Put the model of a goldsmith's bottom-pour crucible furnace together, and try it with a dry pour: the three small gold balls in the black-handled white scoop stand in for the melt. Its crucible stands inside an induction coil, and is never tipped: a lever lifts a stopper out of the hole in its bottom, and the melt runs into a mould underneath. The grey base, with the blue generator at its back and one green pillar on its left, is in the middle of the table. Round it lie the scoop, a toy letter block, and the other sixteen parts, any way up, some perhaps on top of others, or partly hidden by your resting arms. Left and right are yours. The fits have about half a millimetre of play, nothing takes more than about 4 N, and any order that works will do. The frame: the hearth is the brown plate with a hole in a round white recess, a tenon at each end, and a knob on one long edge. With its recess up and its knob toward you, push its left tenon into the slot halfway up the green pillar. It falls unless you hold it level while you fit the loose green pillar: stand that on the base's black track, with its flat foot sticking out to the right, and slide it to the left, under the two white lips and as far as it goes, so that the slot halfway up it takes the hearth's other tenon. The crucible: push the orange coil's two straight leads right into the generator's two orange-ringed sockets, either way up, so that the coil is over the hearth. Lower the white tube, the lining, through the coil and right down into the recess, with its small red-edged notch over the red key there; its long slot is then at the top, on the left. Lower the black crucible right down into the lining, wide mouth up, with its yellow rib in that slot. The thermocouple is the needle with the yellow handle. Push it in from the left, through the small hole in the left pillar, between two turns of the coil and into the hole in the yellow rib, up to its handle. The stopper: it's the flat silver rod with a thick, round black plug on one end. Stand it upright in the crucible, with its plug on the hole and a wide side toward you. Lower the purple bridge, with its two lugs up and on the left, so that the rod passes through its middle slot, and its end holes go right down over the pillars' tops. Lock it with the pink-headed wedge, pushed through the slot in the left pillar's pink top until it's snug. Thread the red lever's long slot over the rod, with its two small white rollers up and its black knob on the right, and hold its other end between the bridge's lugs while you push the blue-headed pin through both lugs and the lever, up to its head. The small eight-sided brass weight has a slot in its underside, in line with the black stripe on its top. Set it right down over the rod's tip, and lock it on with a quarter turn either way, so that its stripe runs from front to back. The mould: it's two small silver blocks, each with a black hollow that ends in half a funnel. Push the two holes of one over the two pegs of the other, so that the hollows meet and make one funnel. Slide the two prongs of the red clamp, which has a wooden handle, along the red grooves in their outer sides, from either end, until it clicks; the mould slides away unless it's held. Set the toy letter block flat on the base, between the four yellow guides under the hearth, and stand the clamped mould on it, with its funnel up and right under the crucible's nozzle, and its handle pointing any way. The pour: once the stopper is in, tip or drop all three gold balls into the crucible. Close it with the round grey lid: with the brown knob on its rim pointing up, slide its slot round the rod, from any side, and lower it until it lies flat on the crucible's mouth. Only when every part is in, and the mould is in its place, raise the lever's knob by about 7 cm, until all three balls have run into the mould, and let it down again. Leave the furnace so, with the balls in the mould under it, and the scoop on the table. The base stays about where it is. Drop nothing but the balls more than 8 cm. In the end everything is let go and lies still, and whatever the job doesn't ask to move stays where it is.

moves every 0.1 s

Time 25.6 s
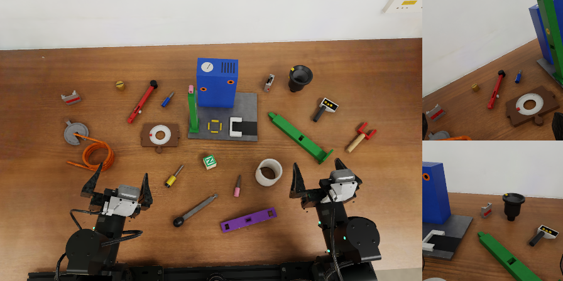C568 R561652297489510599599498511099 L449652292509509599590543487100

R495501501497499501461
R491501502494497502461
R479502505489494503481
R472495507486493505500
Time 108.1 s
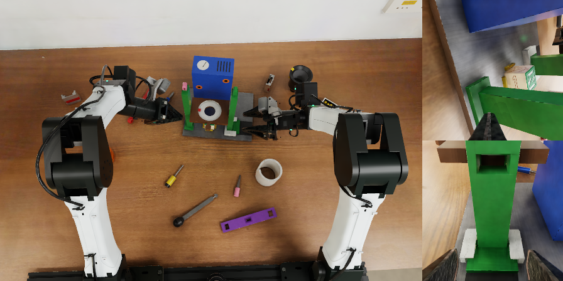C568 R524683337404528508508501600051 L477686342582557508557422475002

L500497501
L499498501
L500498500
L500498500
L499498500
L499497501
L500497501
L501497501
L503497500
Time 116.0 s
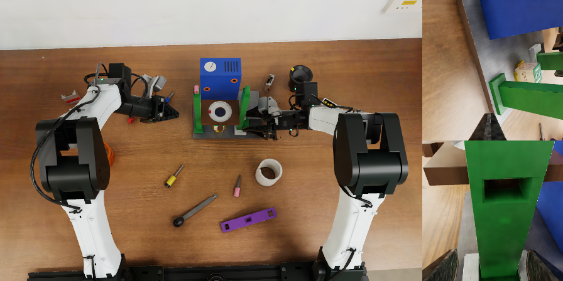C568 R524683337404528508508501600051 L475684343580559511560423478002

L501503499
L501503499
L501502499
L500502499
L500502499
L500502499
L501502499
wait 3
R503500501
R507501503
R510500505
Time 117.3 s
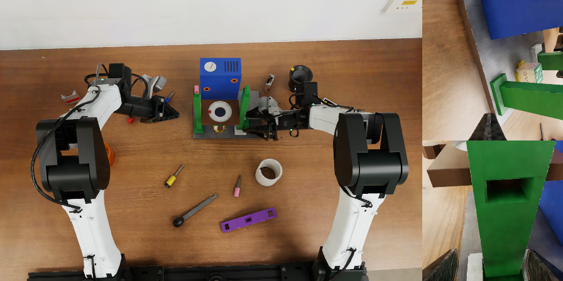C568 R524683337404528507508503600051 L475684343580559511560423477002

R513501508503500500500
R510504505503500500460
R506507503503500500460
R503510500500499501476
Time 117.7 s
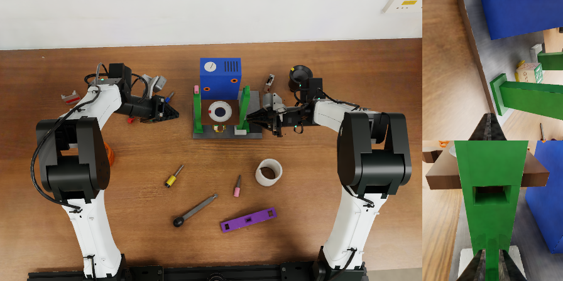C568 R527681338405529508508500600009 L475684343580559511560423477002

R502510500499500501494
R502510501
R502511500
R502512498497500501500
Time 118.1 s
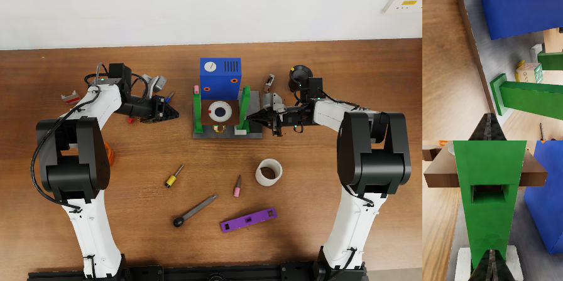C568 R527681339405529508508499600002 L475684343580559511560423477002

R502510498
R498504498
R494500499
R491499498
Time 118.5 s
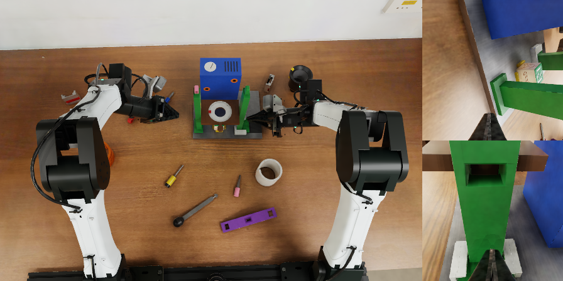C568 R527683340404528509509497600002 L475685343580559511560423478002

R488500495497499500500
R484500490495498501500
R480499487495496502500
R478498485495495502500
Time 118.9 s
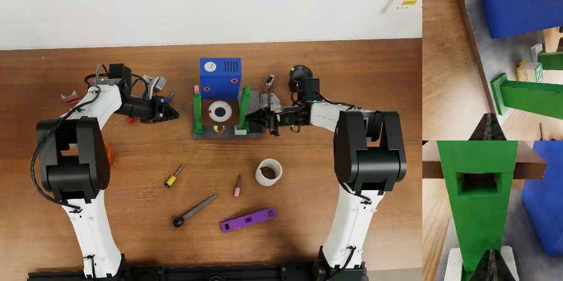C568 R525683340404527508508497600002 L475685343580559511560423478002

R478496485496495503500
R481497486496496502500
R479497485496495502500
R478497486496495501500
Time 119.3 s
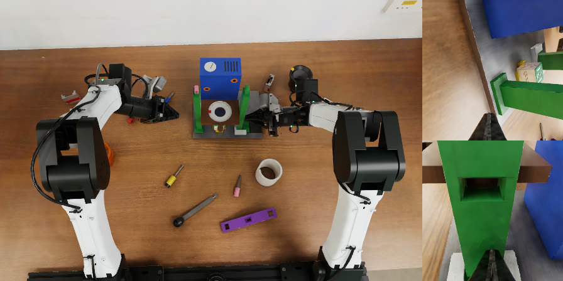C568 R524683340404527508508498600002 L475685343580559511560423478002

R476497486497495501500
R475497486498495501500
R473497485498495501500
R476497487497496500500
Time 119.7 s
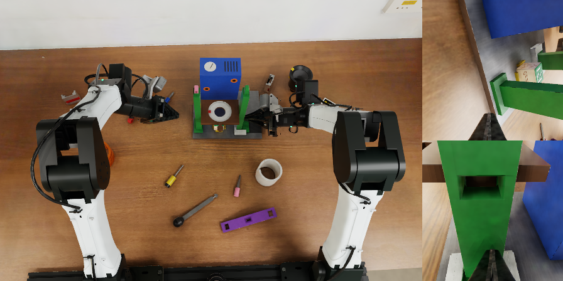C568 R524683340404525509509498600002 L475685343580559511560423478002

R478498487496496499500
R483499490497497498500
R487500492498499497500
R493500493498499497500
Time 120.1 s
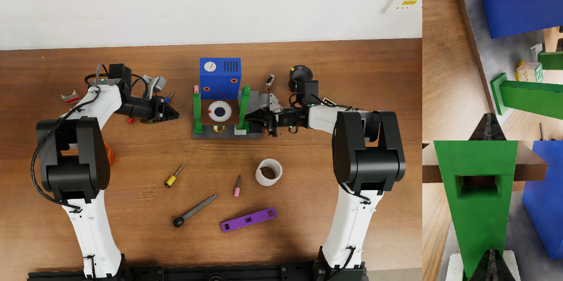C568 R524683340404525509509499600002 L475685343580559511560423478002

R498499494498500496500
R498498495499499496500
R502495498502499497500
R504492501505499497500
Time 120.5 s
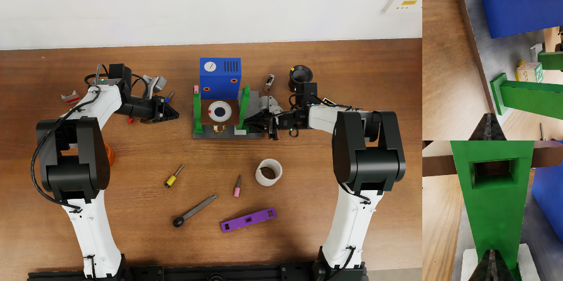C568 R524684337404527507509506599002 L475685343580559511560423478002

R505490503506499498500
R508490504506500498500
R508490505506500498500
R507490505505500498500
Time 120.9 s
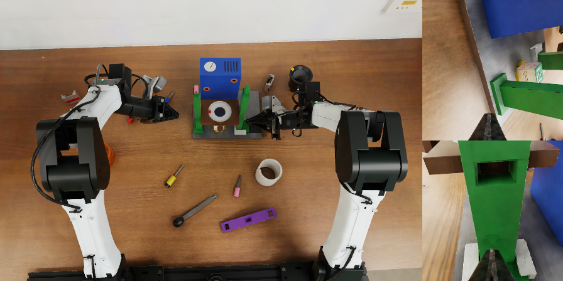C568 R527684337404527507508505600002 L475685343580559511560423478002

R507490504505500499500
R505492504505500499500
R503493503505500499500
R500492503504499499500
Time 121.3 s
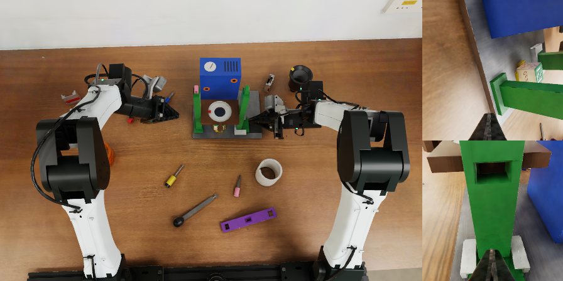C568 R528683338404528508509503600002 L475685343580559511560423478002

R500493502
R500493503503500499500
R500494503
R500495501
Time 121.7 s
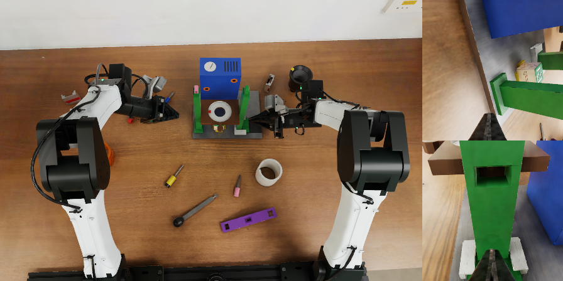C568 R528683338404528507508502600002 L475685343580559511560423478002

R500495501
R500495501
R500495501
R500495501
R500496501
R500497500
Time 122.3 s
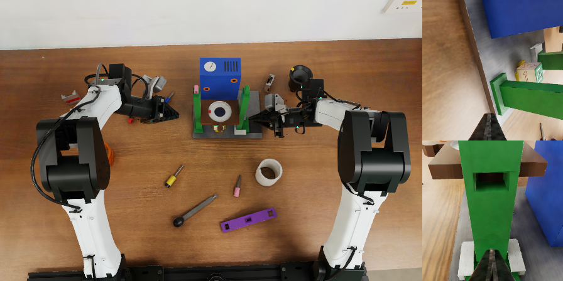C568 R528682338404528508508501600002 L475685343580559511560423478002

hold
hold
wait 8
R497502498
R494503498499499500500
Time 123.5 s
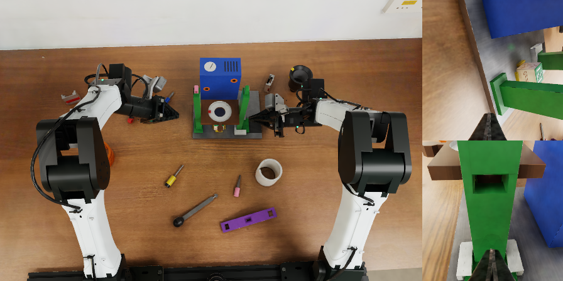C568 R528681339404528508509500600002 L475685343580559511560423478002

R490504498
R488505499
R483505496498498501500
R480505492496497501500
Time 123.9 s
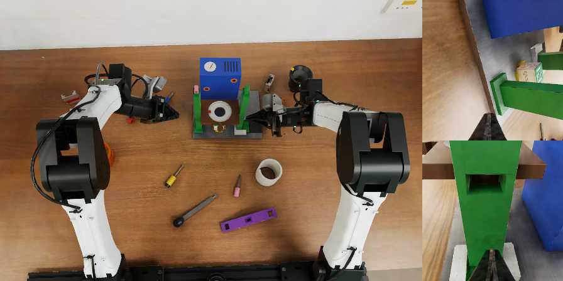C568 R526682339404528509509498600002 L475685343580559511560423478002

R478501489496495502500
R477498488496494503500
R478497489498494504500
R474496488498493504500
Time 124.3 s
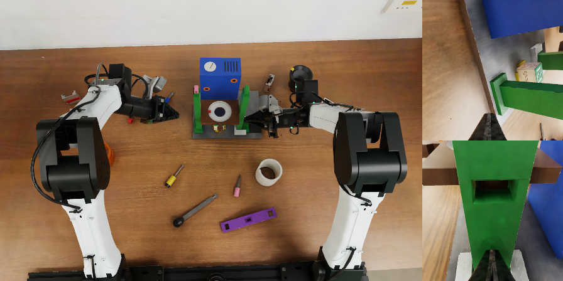C568 R524683338404528508508500600002 L475685343580559511560423478002

R472496488498493504500
R471496488499493503500
R469496488499492503500
R468496487499492502500
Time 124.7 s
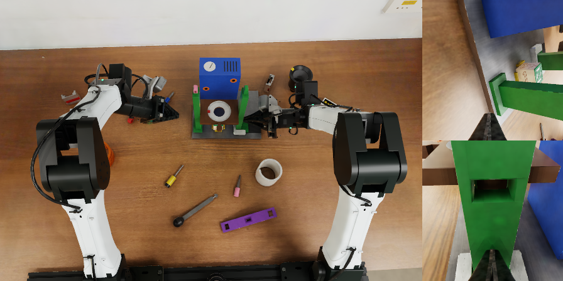C568 R523683338404527508509500600002 L475685343580559511560423478002

R467496487499492502500
R467496487499492502500
R472497489499494502500
R478498492499495501500
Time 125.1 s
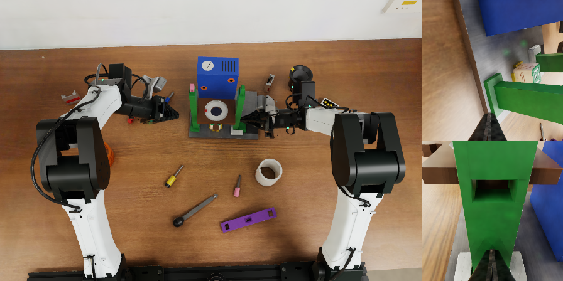C568 R522683338404527508508499600002 L475685343580559511560423478002

R486500494498497500500
R492501497498498499500
R499501499499499498500
R504501501499500498500
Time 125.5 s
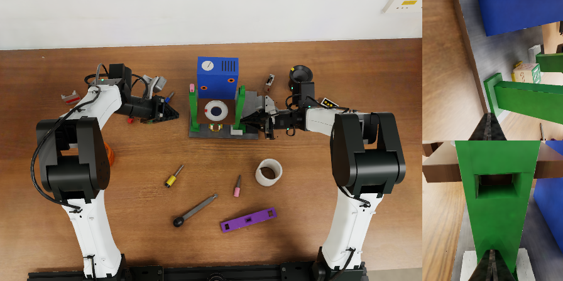C568 R522683337404528507509504600002 L475685343580559511560423478002

R505499504
R507496506504500499500
R511494508505500500500
R512492509506500500500
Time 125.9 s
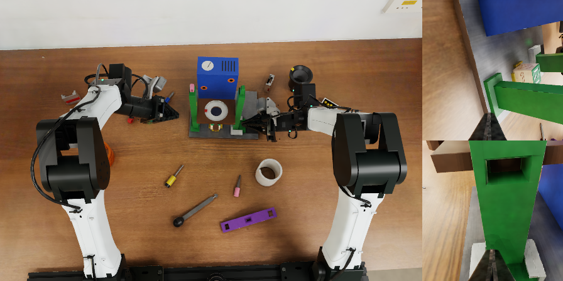C568 R524684336404529507509507599002 L475685343580559511560423478002

R511491510507499500500
R509491509507499500500
R508492509507499501500
R509492508506499501500
